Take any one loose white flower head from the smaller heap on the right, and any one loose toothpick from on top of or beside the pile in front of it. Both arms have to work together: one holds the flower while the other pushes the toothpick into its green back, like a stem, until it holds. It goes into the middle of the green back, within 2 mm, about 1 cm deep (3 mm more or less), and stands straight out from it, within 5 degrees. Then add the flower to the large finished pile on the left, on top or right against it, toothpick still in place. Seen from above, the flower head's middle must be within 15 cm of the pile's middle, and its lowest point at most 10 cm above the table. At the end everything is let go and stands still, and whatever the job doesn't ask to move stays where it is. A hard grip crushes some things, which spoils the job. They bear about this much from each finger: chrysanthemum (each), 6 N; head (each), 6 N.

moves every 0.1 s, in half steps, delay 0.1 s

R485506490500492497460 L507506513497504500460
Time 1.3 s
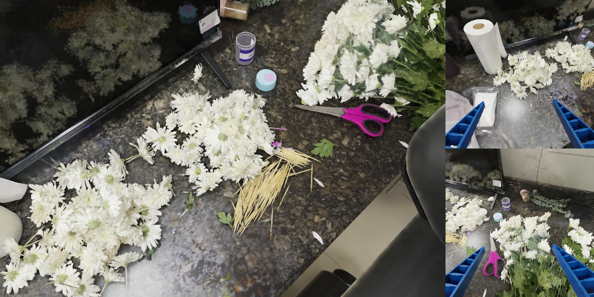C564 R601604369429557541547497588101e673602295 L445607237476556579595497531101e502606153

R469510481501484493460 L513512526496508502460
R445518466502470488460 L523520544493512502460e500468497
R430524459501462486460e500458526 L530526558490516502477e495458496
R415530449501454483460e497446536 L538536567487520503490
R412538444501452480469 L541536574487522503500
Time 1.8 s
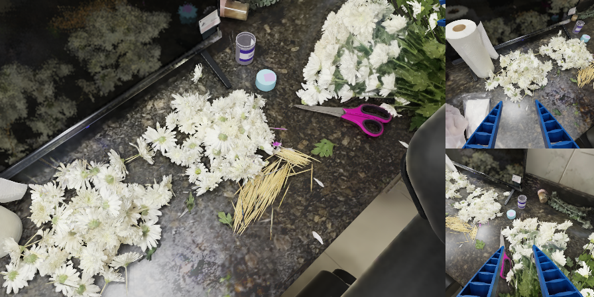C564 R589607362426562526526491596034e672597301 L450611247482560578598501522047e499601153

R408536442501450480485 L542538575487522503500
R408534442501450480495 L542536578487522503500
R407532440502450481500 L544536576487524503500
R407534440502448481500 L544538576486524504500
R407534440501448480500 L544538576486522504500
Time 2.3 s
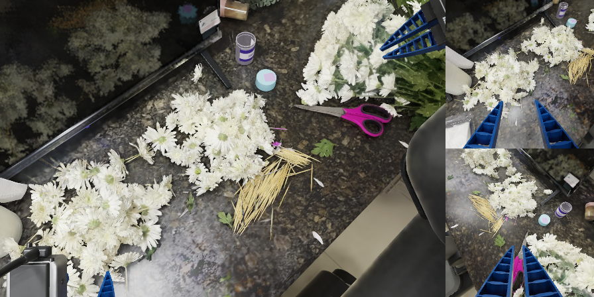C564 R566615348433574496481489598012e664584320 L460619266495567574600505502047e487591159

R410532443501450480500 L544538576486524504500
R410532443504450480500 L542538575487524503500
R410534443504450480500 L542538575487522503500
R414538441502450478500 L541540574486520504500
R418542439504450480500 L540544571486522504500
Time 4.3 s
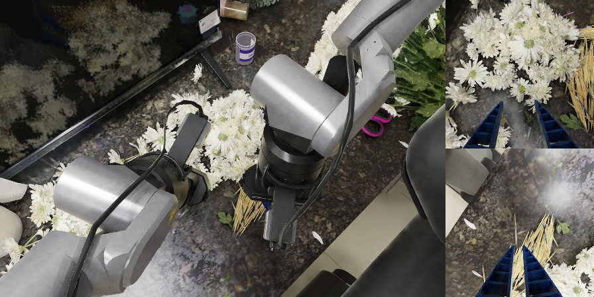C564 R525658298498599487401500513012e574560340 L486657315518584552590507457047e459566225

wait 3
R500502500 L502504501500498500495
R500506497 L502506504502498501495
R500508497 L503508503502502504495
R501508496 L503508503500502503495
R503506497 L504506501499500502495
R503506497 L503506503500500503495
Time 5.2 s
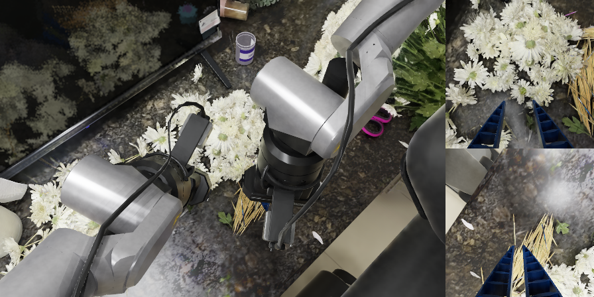C564 R524659298497599488401499513012e573561340 L486658316516584553590509458039e459566226

R503508497 L503506503502502504495
R502510494e494518508 L503508503502502501495
R502510494e494518508 L503508503502500501495
R502506491 L502506501500500503495
R502506494 L503506500500502503495
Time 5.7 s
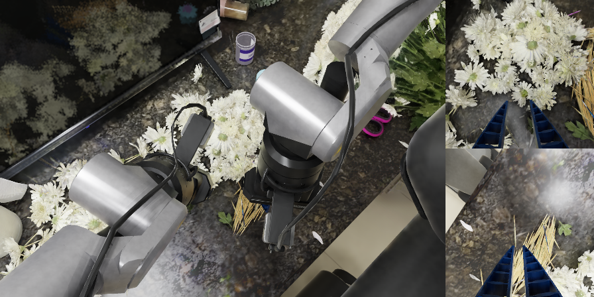C564 R524660297498599488401499513012e573563341 L487659317514583554590511458030e459565228

R502506494 L503506503500500503495
R502508494 L504508501
R502508494 L506508502
R503506497 L503506503
R503508497e495516506 L502506501500500503500
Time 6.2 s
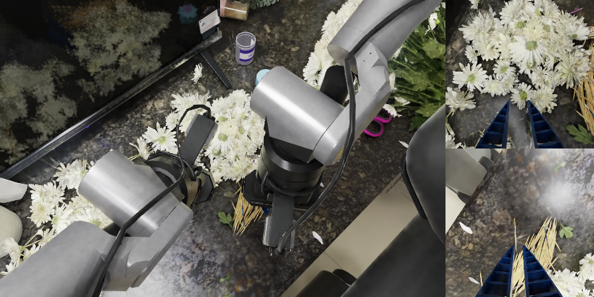C564 R524661296497599488401499513012e572563341 L487660318513583554590513458025e460565229

R501508496e495518506 L500508503
R502508491 L504510501500502503500
R502508491 L503510503
R502508494 L504510501
R502510494 L503510500502500501500
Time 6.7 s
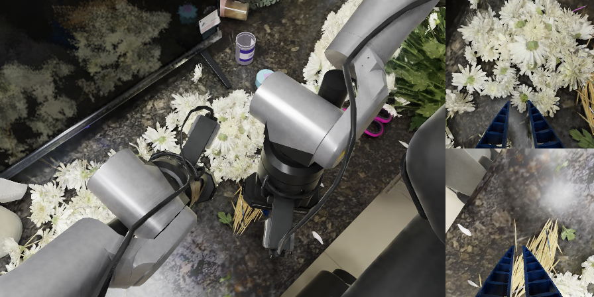C564 R525663296497599488401499513012e571565342 L487662319512583555590515458025e460566231

R502510494 L502508501
R504508495 L504508501
R504508495 L505506504
R502510494e495518506 L503506503
R502510494e495520506 L503506503
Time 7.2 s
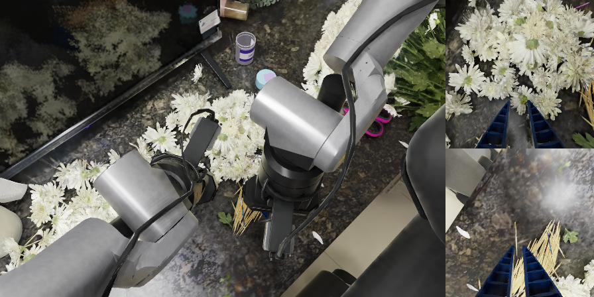C564 R525665295497599488401499513012e570566342 L487664319511583555590516459025e459567232

R502508491 L503506503
R502508494500502500500 L503506503
R502508494 L503508503
R502508494 L503508503
R502508494 L503506503
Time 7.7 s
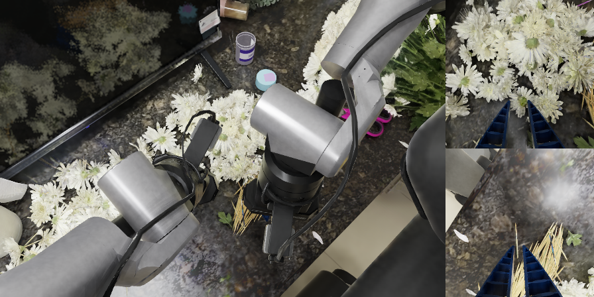C564 R525666295497599488401499514012e570568343 L488665320511583555590516459025e459568233

R502508494 L502504501500500500518
R503510497e495518506 L502502501500500500518
R503508497e497520507 L502500501500502500511
R501506493
R499506494 L500502500
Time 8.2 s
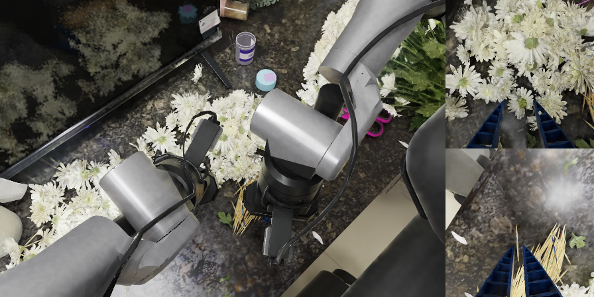C564 R525668294497599488401499514012e569570343 L488666320511583555589516458042e459568234

R501506496 L500506500
R500506497 L500508500
R501506498 L500506500
R501506498 L500506500
R501506498 L500508500
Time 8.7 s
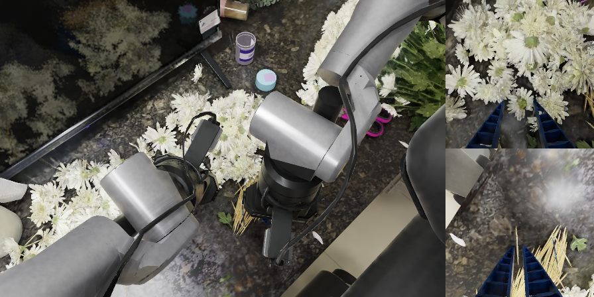C564 R525669294497599488401499514012e569571343 L488667320511583555589516458042e459569234

R503506497 L501506498
R501506496e498516506 L501506498
R501506496e498518506 L501508498
R501504496 L501508498
R500500500 L500500500
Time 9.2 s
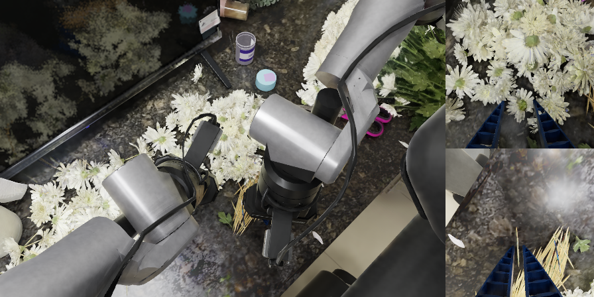C564 R525670294497599488401499514012e568573344 L488668320511582555589516458042e459570235

L500500500
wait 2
R498504499
R500506500
R501506498
R501506498
R501504498
R501504498
R501506498
R501506498
R501504498
R501504498
R501506498 L500502500
R501506498 L500504503
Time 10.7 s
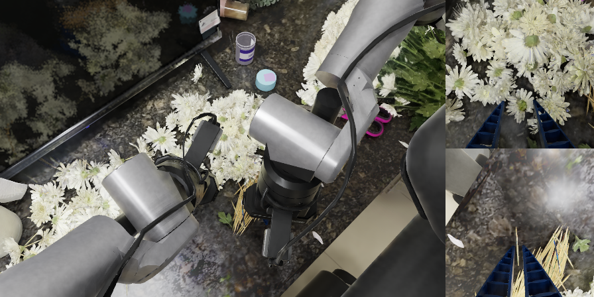C564 R525670294497599488401499514011e569574344 L488668321511583555589516458042e459570235

R501504498 L500504503
R501504498 L500500500
R501506498 L500500500
R501506498
R501504498
R501504498
R501506498
R501506498
R501504498
R501504498
R501506498500500500495 L500500500500500500495
R501506498500500500495 L500500500500500500495
R500504500500500500495 L500500500500500500495
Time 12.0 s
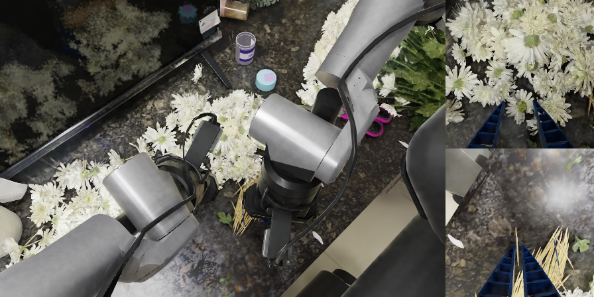C564 R525670294497599488401499514007e569574344 L488669321511583555589516458040e459570235

R502500501500500500495 L500500500500500500495
L500500500500500500495
hold
hold
hold
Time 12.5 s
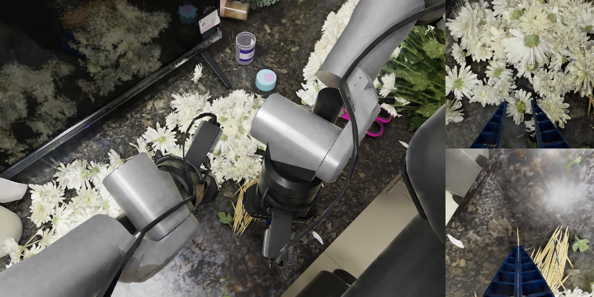C564 R525670294497599488401498514001e569573344 L488669321511583555589516458035e459570235

R503500500501500498504
R503488500 L498494499
R500474500 L498488496
R493450502495500503500 L497478495
R490432502489502507500 L497470495
R485436509480508512500 L499462492
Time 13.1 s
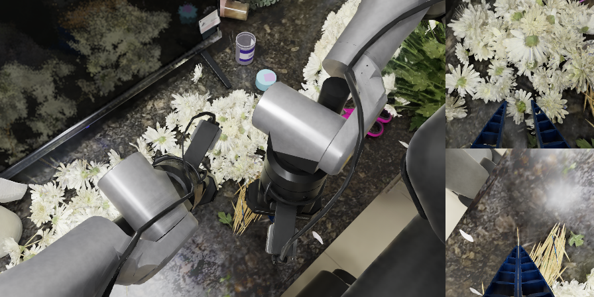C564 R526663294497599486401499514001e572572345 L488666320512583555589515458035e459568233

R483446512475510516500 L500460487501502498500
R486460514470510515500 L507458482504504495500
R487468513470510515500 L510458478506502492500
R486472514470512515500 L523460472509506489500
R486472514470512515500 L529462470510508485500
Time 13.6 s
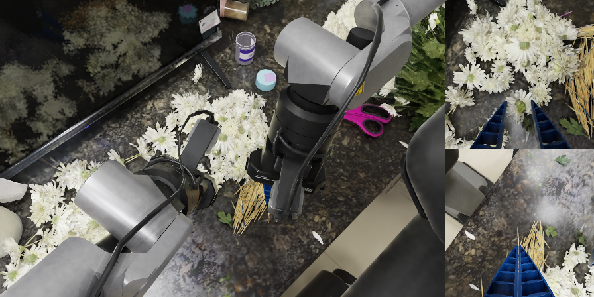C564 R523652297484592464403491522001e589574353 L489657315516581556589513456035e459565223

R486472514470512515500 L536468465512510482500
R484474513470510515500 L540474463512510482500
R483474512469510513500 L539478462509508482500
R484474510470512512500 L535478466509508482500
R482476509472512513500e536514503 L529480474510506485500
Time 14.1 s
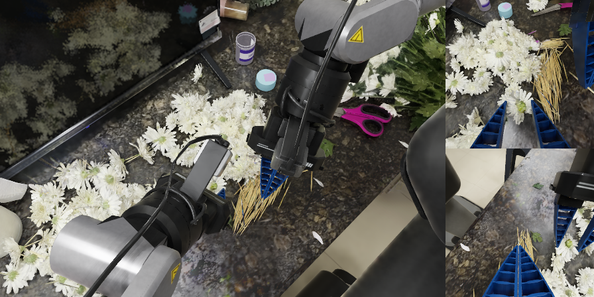C564 R519645299469576443406487532001e602581357 L498650305533572561585504448035e458568208

R481476508470510515500e532512502 L523484478507504488500
R483480512472512513500 L518488484505504491500
R482480509470512512500 L512492489503502493500
R481478505470510512500 L507496495
R479480504472510513500
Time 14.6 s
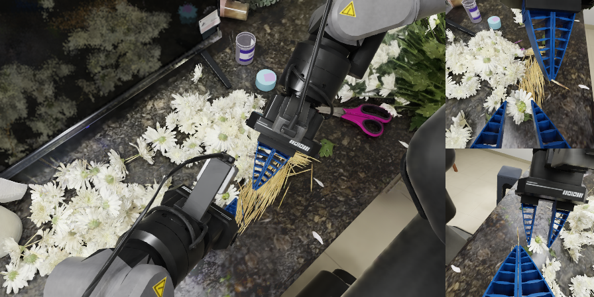C564 R515638300456555429411485544001e610587357 L503647300541566563584500445035e459571200

R479480501472512513500e510522500
R479480501469510513500e507520501
R482486503473510511500
R482486501474508510500
R484486497478506508500
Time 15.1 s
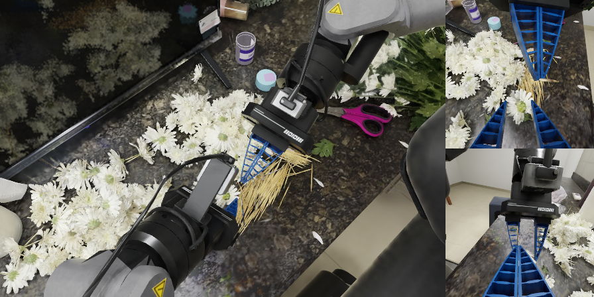C564 R509632301444530422417487554001e612594357 L503647300542566563584499445035e459572200

R487488500481506508500
R490490500487504507500e496502499
R492494501490504502500e492490501
R496500502
hold
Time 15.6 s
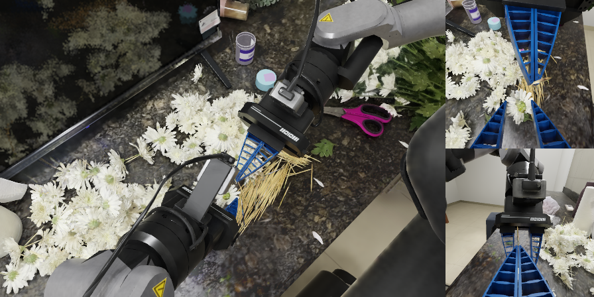C564 R507630300440517422420490559001e612598357 L503647300542565563584499445035e459572200

hold
hold
R492504494
R487508487
R484512479502498501500
R480516476
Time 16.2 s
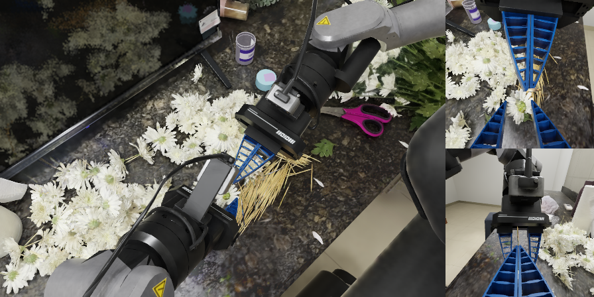C564 R505631299439517422420490560001e611598358 L503647301542565563584499445035e459572200

R482512481
R489508486503500500500e480492502
R493504492e489488501
R499502494
hold
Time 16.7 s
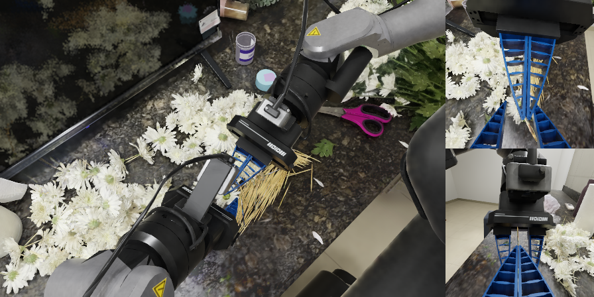C564 R502633296440518422420489559001e607598358 L503647301542565563584499445035e459572200

hold
R501504498
R503506497498500499500
R503508497
R501508498
R500508500
R500508500
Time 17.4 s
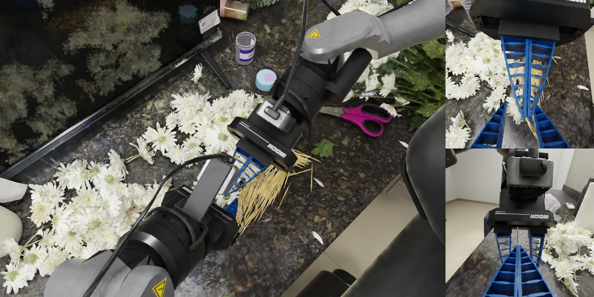C564 R502634296440518422420489559001e607599358 L503647301542565563584499445035e459572200

R502508501
R502508501
R502510501
R502510501
R502508501e494494501
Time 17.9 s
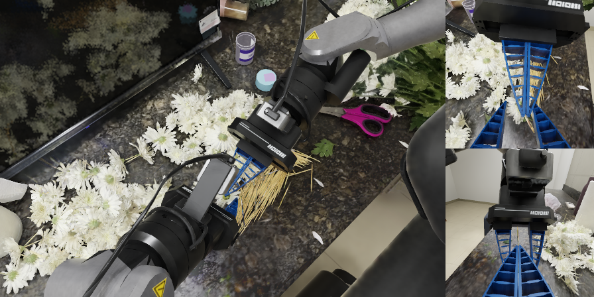C564 R503636296440518422420489559001e607600358 L503647301542565563584500445034e459572200

R500508500e494494501
R502508501
R500506500
R500506500
R500506500
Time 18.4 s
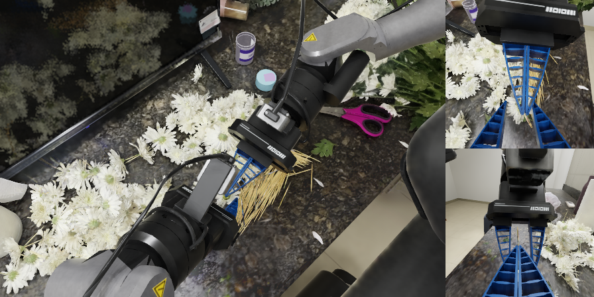C564 R503637297440518422420489559001e606599358 L503647301542565563584500445034e459572200

R502508501
R502508501
R502508501
R500506500
R500504500
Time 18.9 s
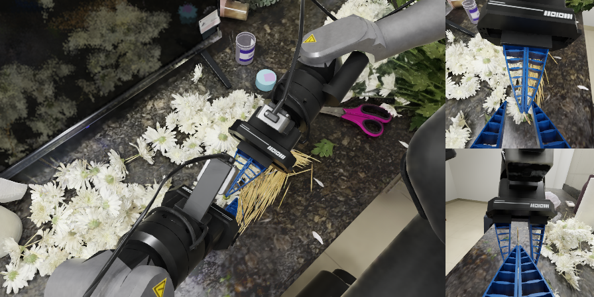C564 R503638297440518422420489560001e606600358 L503647301542565563584500445034e459572200

hold
hold
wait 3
R500502500501500498515
R500502500501500498515
R500500500500500500511
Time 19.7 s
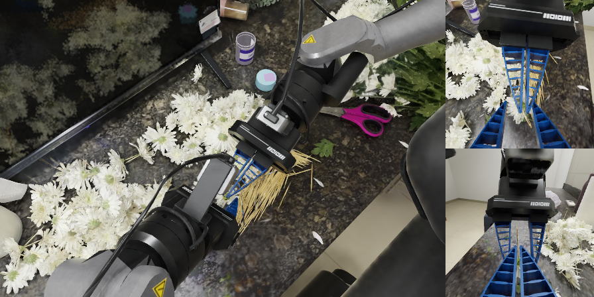C564 R503639297440518422420490559009e606600358 L503647301542565563584500445034e459572200

hold
hold
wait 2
R507494511
R515490520
R525486539500500500525 L483496489499498502500
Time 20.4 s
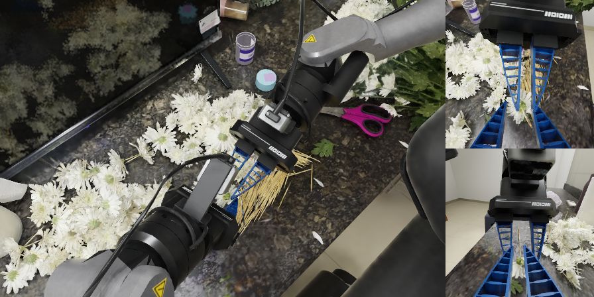C564 R504638298440518422420490559014e607599358 L503647301542565563584500445034e459572199

R534482548500500500525 L466494475496496502500
R534480556501502498515 L442490461490492502500
R537476556 L425486450487490503500
R532478549 L408480442489486504500
R526482541 L399478437489484504500
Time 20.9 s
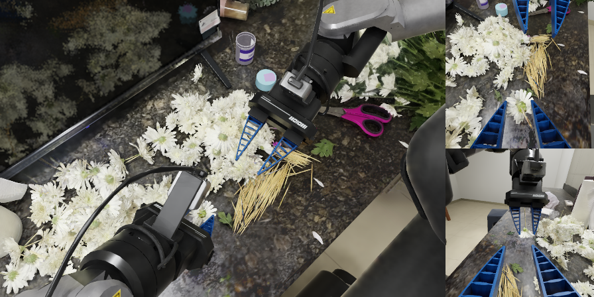C564 R513634309441518421419490558039e614595357 L491645291537571560586497450034e463572189

R517486529 L395480436486486504500
R512490523 L394480437486486504500
R506494512 L387494455486486504500
R501498506 L381508469487486503500
L391526489487488503500
